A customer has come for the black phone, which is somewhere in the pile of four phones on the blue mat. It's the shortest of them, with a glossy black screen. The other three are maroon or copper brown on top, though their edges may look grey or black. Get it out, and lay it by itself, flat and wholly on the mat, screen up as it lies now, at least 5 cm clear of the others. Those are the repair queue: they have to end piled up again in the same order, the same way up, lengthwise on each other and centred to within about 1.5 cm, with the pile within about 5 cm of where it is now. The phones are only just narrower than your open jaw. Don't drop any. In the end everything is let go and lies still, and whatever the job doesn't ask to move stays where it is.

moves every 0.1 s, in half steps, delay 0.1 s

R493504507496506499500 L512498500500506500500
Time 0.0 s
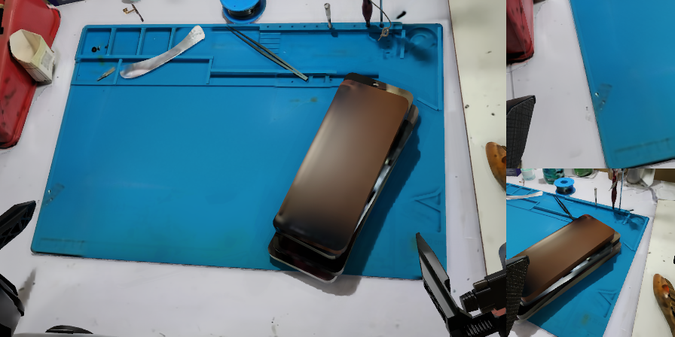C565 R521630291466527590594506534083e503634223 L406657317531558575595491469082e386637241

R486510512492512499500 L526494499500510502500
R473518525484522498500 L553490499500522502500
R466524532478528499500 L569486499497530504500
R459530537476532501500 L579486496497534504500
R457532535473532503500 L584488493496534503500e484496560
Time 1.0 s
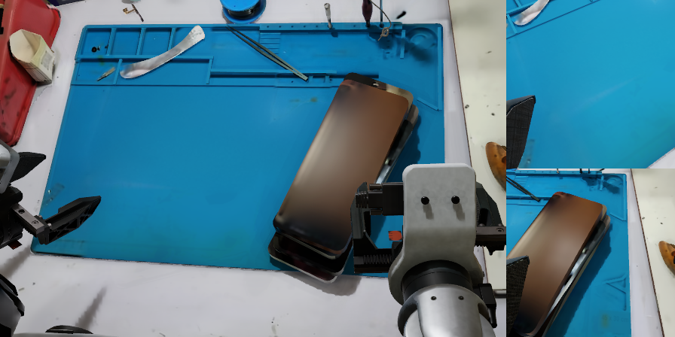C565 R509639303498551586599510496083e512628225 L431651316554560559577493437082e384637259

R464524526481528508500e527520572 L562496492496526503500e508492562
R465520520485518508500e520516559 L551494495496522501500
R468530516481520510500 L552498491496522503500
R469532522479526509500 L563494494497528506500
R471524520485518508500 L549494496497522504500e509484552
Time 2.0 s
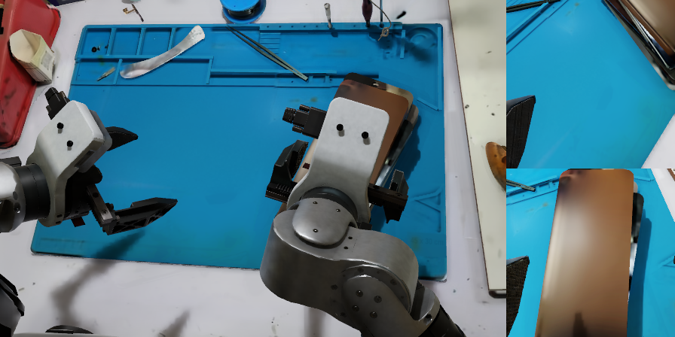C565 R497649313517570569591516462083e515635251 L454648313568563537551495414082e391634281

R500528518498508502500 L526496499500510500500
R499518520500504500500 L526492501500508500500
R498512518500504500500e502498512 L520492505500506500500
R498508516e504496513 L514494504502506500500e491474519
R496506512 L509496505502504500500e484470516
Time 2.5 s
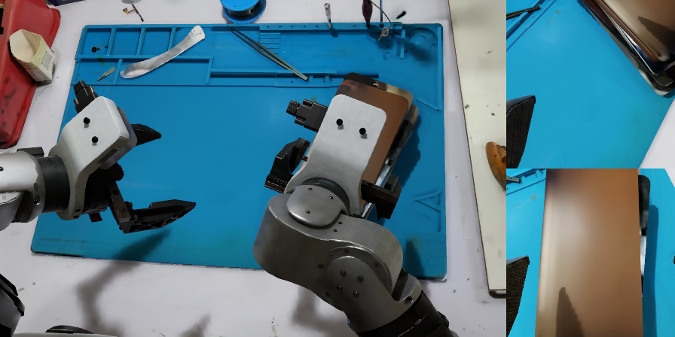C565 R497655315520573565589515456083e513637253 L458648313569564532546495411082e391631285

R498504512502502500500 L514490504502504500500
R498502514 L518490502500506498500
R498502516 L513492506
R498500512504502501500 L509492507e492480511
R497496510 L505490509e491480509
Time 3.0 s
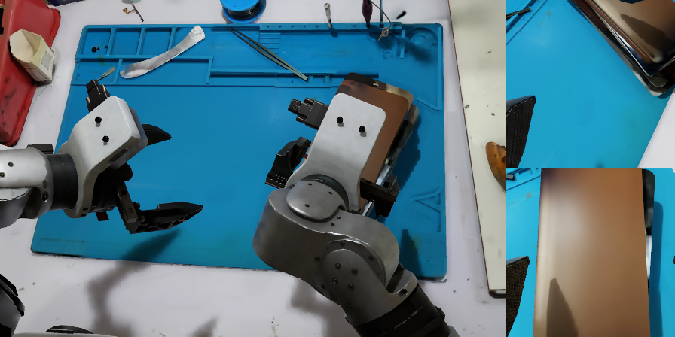C565 R497657316520574564588515455083e513637254 L461648312570565529543494410082e390628287

R497492510 L501492506
R499492508 L503492506
R499492508 L501492510
R499492508 L499492510
R497492506 L499492508
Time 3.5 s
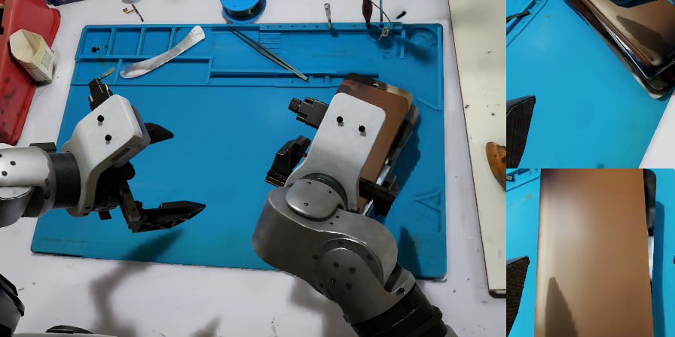C565 R497657317521573565588515454083e512637254 L461648312571565529543494410082e389626288

R497496504 L499494506
L499496504
L499496504
L499496504
hold
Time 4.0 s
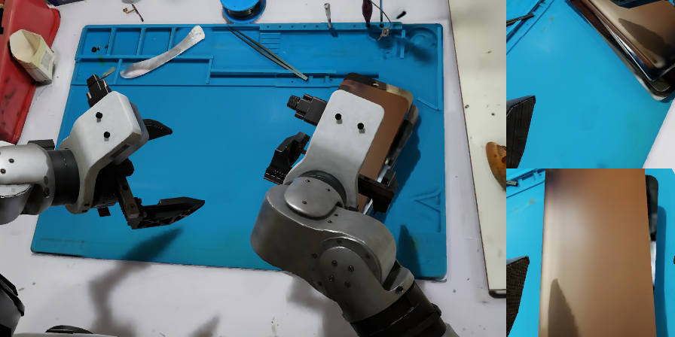C565 R497657317521573565588516455083e512637254 L461647313571564530543495410082e389625288

hold
hold
R502512500
R504526501
R506526499
R504526499
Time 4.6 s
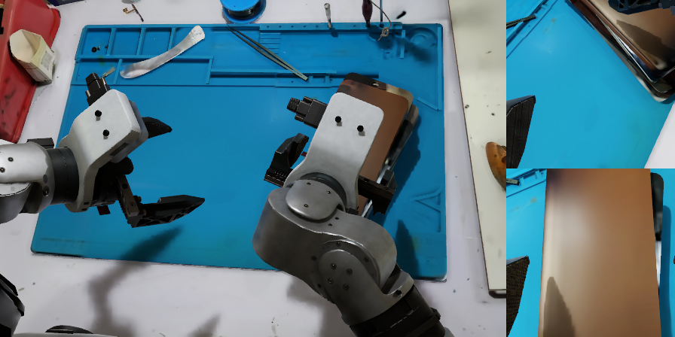C565 R497659318520572566588516455083e512638253 L461647313571564530543495410082e389625288

R502524498
R503522496
R498512500
R492508501
R490506503
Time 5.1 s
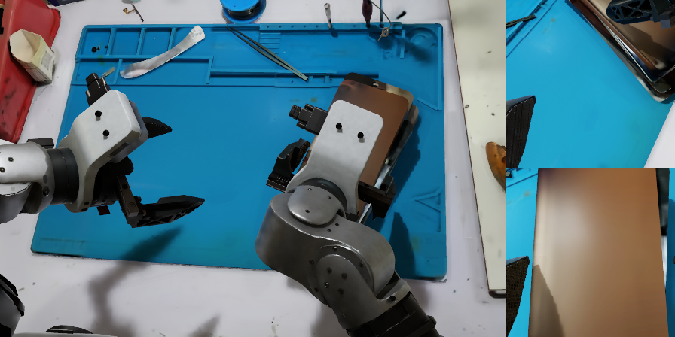C565 R496662318519572566588517456083e510638253 L461647313571564530543495410082e389625288

R494508501495502491500
R496510501492502485500
R498512500488500480500
R503516496487500478500
R505512495490500485500
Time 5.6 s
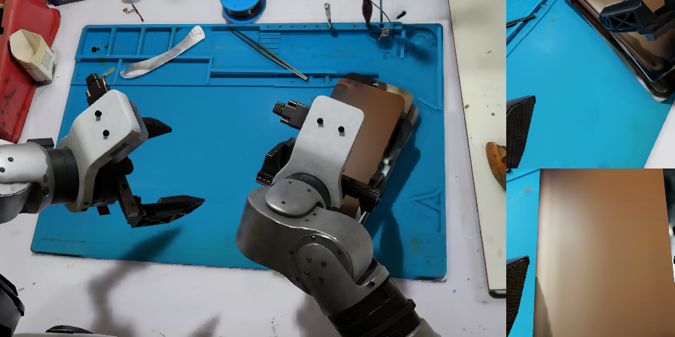C565 R495663319527573563589506454083e508640256 L461647313571564530543495410082e389625288

R505508495495500493500
R503504496
R502504498
R504504497
R503504496
R503502496
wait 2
R502502500498500500478
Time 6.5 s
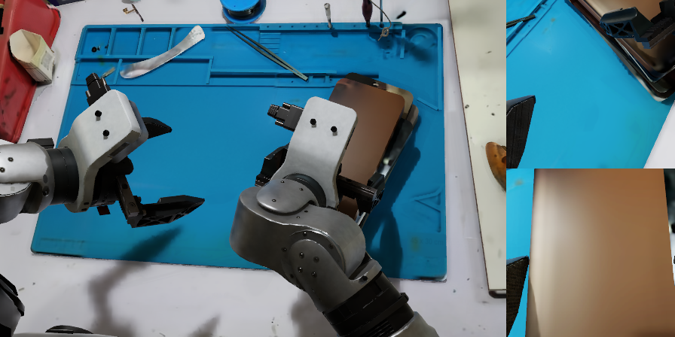C565 R495664319529573561589503455083e508640257 L461647313571564530543495410082e389625288

R500502500498500500478
R500500500500500500484
R500500500500500500484
R502500500500500500484
R504480499
R509460495
R534462484 L508504501498498502500
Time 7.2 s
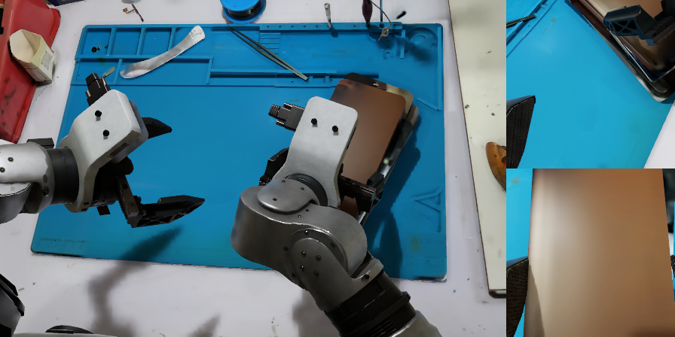C565 R496662317530575559589501454078e510638256 L461647313571564530543495410082e390625289

R554472477 L516506504496492503500
R569484469 L522510505493490505500
R566484472506500503490 L528518504489486509500e535496523
R568484475508500503490 L535522509487480510500e543496526
R570484477508500503490 L541524508485478510500
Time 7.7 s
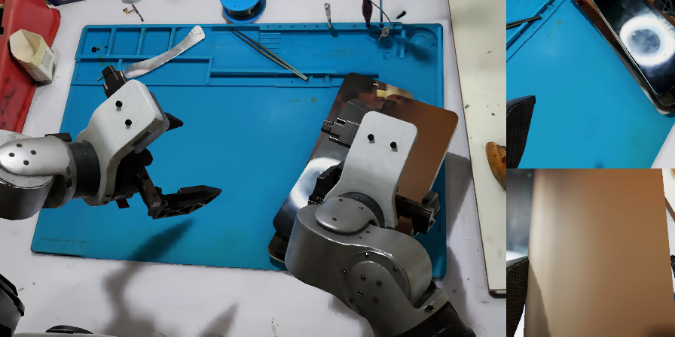C565 R510661309530576558589500454078e518631246 L466648316565568535552495415082e396626292

R546482490508500503490 L526520501487484506500
R547482492510500501490 L524518503489484507500
R557486483508500501490 L533518508489480507500
R578488472506502497490 L545518510485478508500
R556482491508502497490 L525516507489484507500
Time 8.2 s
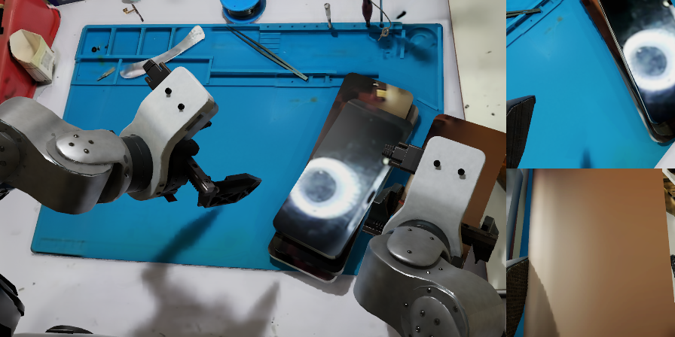C565 R521661303528576559589502455078e522624236 L473651318557573537563491423082e405626296

R530482504508502497490 L533520508487480508500
R513484510506500499490 L551524513483472508500e577508496
R511488506 L571530511477468509500e600508489
R509490505 L562532516479466509500
R508492503e496508499 L540524519487472508500
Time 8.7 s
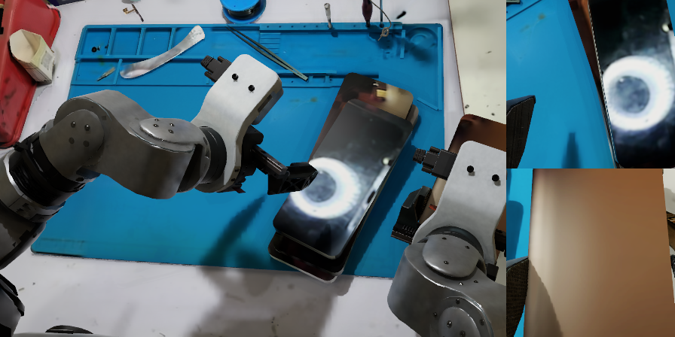C565 R526659302529574560589502455078e522621233 L486656320545582536578484439082e422626295

R506494503e494508499 L531524508493482505500
R504496503 L533520494498492502500e539508479
R504498503 L534518486500496500500e539510477
L528514488
L519512494
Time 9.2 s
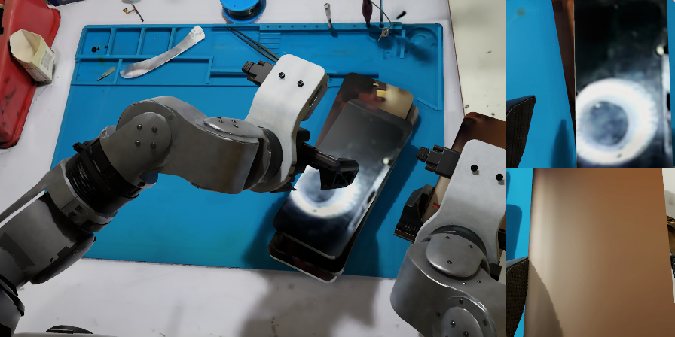C565 R526659302529574561589502454078e522622233 L492661320539584537584484448082e431626292

L521508491500500500500
L520508488
L518504488
L517502490502502500500
L519502490
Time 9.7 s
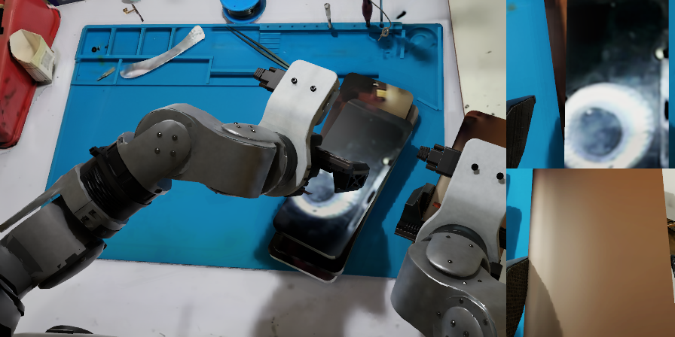C565 R526658303529574561589502454078e522622233 L495663320538585536585484450082e434626291

L519502490
L515502492
L511498491
L509496493
L509496491
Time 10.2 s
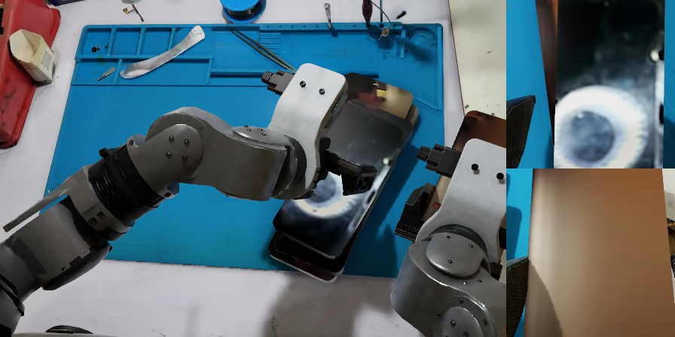C565 R526658303529574561589502454078e522622233 L496664319538585536585484450082e435625291

L509496491
L509496493
L507496495
L504498497
L502498498
hold
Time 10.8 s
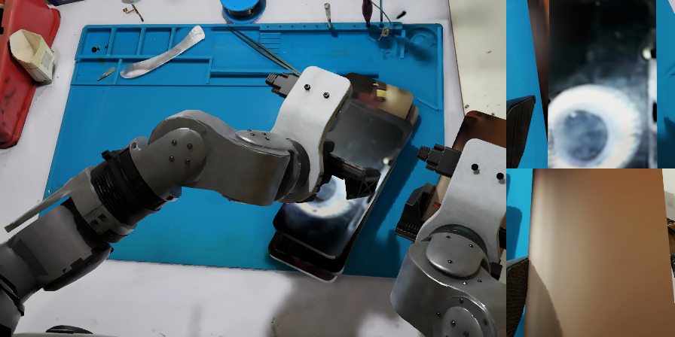C565 R526658303529574561589502454078e522622233 L497664318538585537584484449082e435626291

hold
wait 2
L498510500
L494522501500502500500
L494530501
L496530503
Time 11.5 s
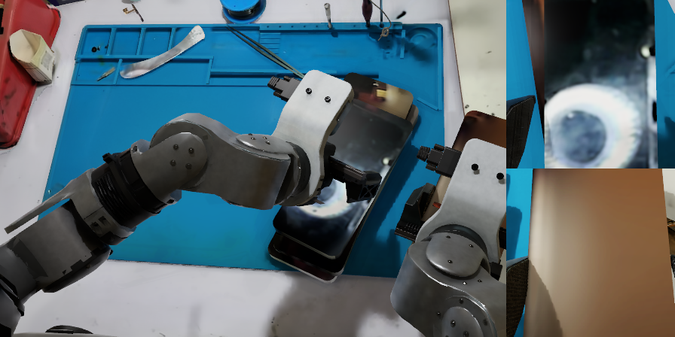C565 R526658303529574561589502454078e522622233 L497666318539584537583484447082e435626290

L498520502
L500514498
L507508493
L507506493
L505508495503500508500
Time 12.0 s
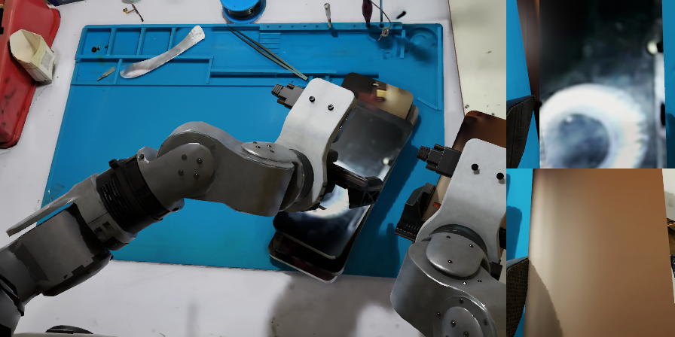C565 R526658303529574561589502454078e522622233 L498668318539584537584484447082e436626290

L504510497506500515500
L500512498510500519500
L496514501512498520500
L494512503508498513500
L494508503505498507500
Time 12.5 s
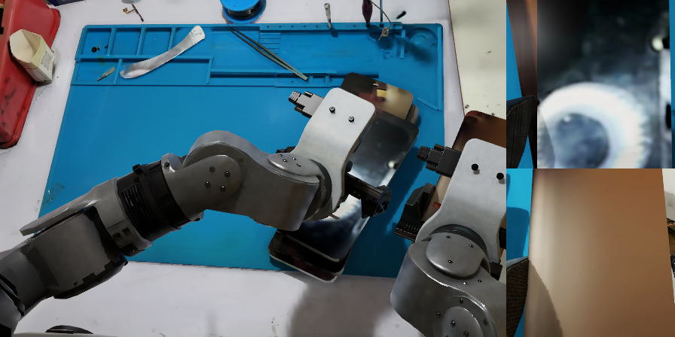C565 R526658303529574561589502454078e522622233 L499670317530586542584497446082e440624288

L496504503
L498502502
L498502502
L496502501
hold
hold
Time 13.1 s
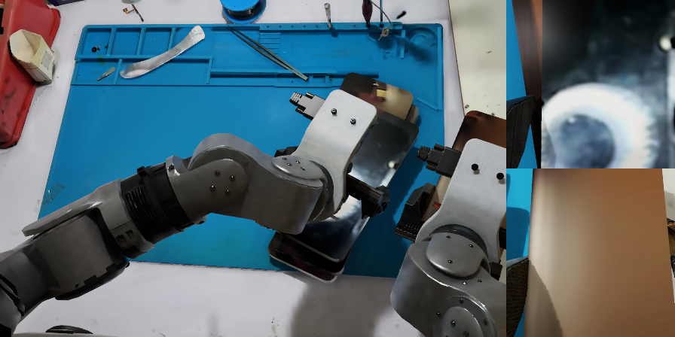C565 R526658303529574561589502454078e522622233 L498670317529585543584498447082e440624288

hold
hold
L500502500500500500478
L500502500500500500478
L500502500500500500484
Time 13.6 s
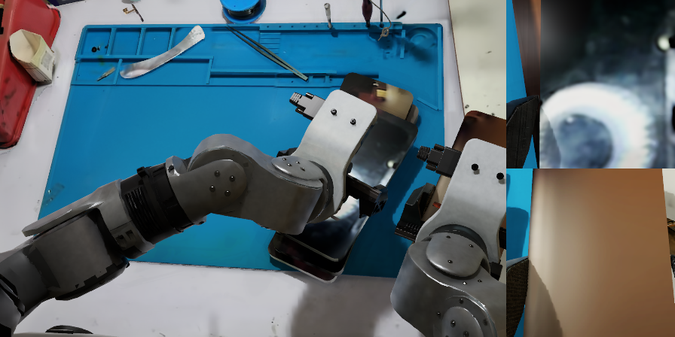C565 R526658303529574561589502454078e522622233 L498670317529585543584498447078e440624288

L500502500500500500484
L500502500500500500484
L492480503
L485460504
L463462507
L446474509
L429484515
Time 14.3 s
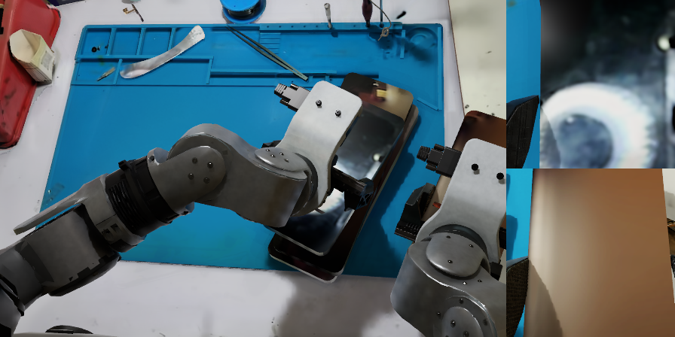C565 R526658303529574561589502454078e522622233 L490668319527586543585500448078e435626290

L461482507501504494490
R487500506 L463480505501504494490
R476500511 L450484510499502494490
R466504514 L429488519
R473506506 L458486511e473516494
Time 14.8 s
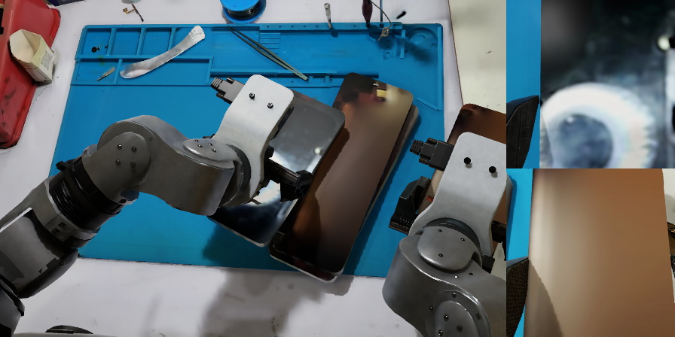C565 R524658305530573562589502454078e521624236 L475667323526586543585500448078e423632291

R458508513 L463484507501504494490e475514493
R443508521 L448486515501502494490
R426508528 L424488524
R448512513e477534533 L454488512
R446512513e473536537 L473510506501504494490
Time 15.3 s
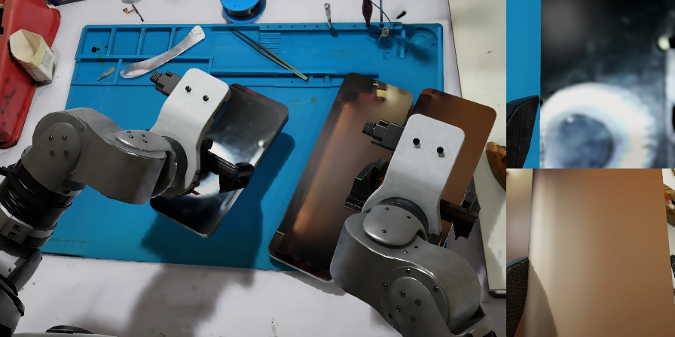C565 R513658311529573562589504454078e518631244 L462667325526586543585500448078e413635289

R439510520 L473534506499504494490
R430508529 L457548517
R454512514496496497490 L474526517
R464518509 L495510509
R466520510 L505504505e487494504
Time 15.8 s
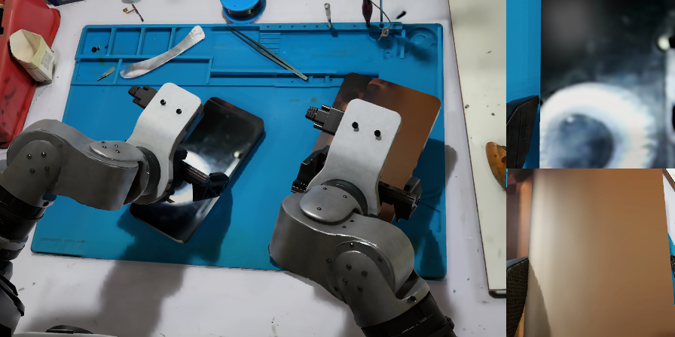C565 R503660315529573561589503454078e512637252 L456675326528587541584498446078e407636287

R460520515 L506504503e489494505
R466516512 L503502504
R472514510 L505500505
R477510509 L503500504
R481508506 L503500504
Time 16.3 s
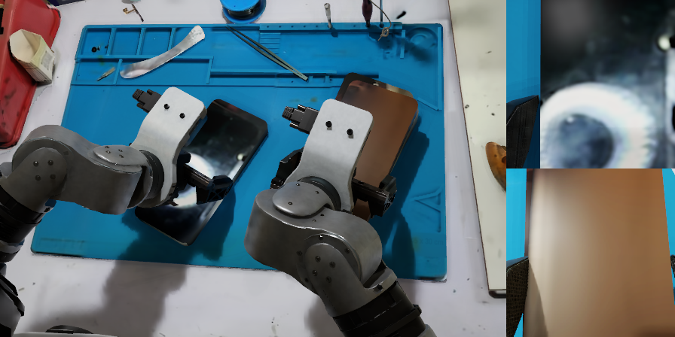C565 R498664317529574561589503454078e508640255 L457676326529586542584498446078e406636287

R485508504
R488508502
R488510502
R488512500
R488514498
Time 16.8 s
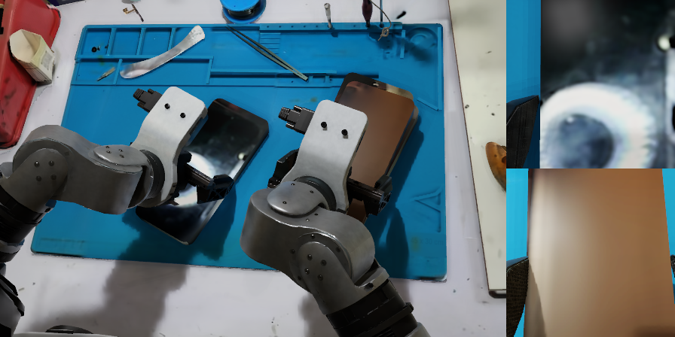C565 R497666318530573561589502454078e507641255 L457676326529586542584498446078e406636287

R488508498
R488504498
R488502498e490506499
R488502498
R490502499
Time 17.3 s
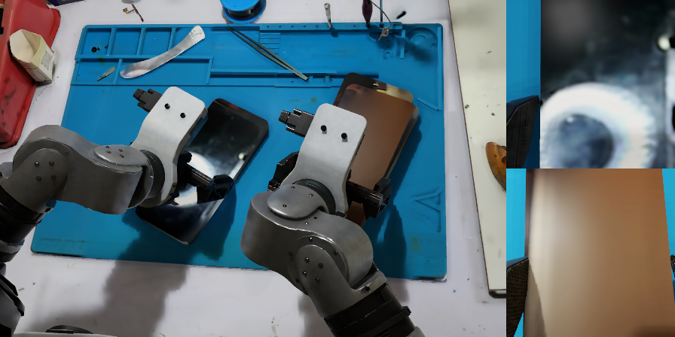C565 R497667318530573561588502453078e506641254 L457676326529586542584498446078e406636287

R490502499
R492502499
R492502499
R494502499
R494502497
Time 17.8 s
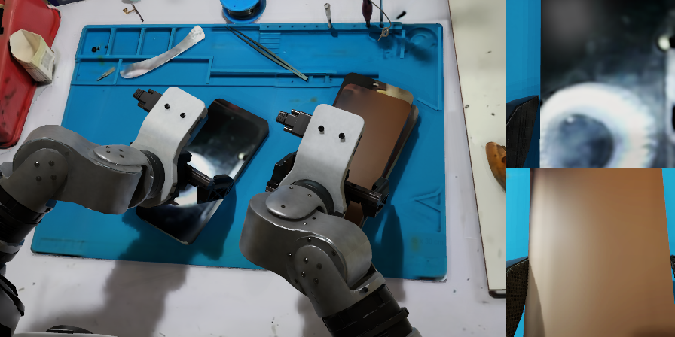C565 R496667318530573561589502454078e505641254 L457676326529586542584498446078e406636287

R496502497
hold
hold
hold
R500500500500500500514 L500500502500498498514
R500500500500500500506 L502500502500498498506
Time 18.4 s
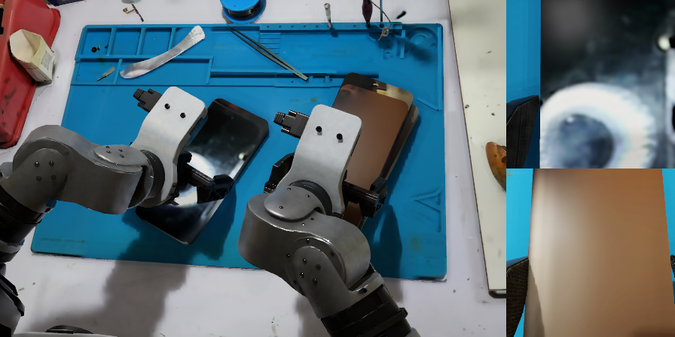C565 R496667318529573561589502455078e505641254 L457676326529586542584498446078e406636287

hold
hold
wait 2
R500486500504500497500 L500484500504500497500
R500474498509500495500 L498472500509500493500
R499446494519500490500 L497446494516500488500
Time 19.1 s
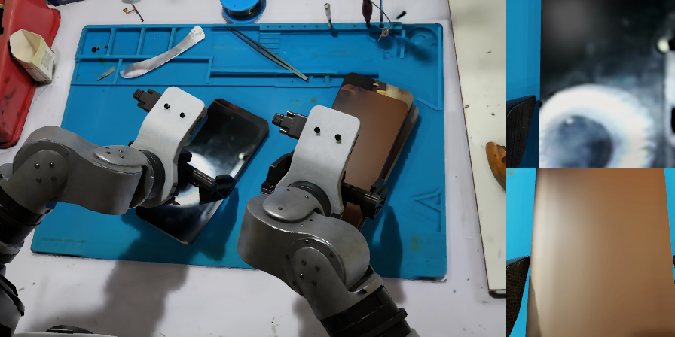C565 R495666318529573562590503456082e505641254 L457676326530585543584497446082e405636287

R497426490526500485500 L491428491522500485500
R492414483533500482500 L487418478529502480500
R489416476533500482500e477512477 L482416471531502480500
R492446481522500489500e472514480 L485430474524500483500
R499472492511502493500 L492448483518500486500
